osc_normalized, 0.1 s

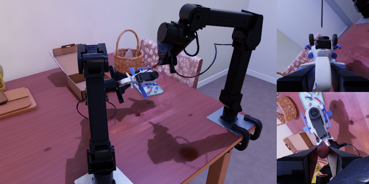R 182 -57 268, 66 1 -75, -67 45 -59, 17. L 325 -12 136, -7 -100 -7, -68 10 -72, 24. Camera -486 516 633, 71 -50 -50, -57 -82 0

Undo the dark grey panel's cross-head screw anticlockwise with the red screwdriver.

[0.001, -0.003, 0.010, 0.243, 0.068, -0.209, 1.00, 0.000, 0.000, 0.000, 0.000, 0.000, 0.000, 1.00]
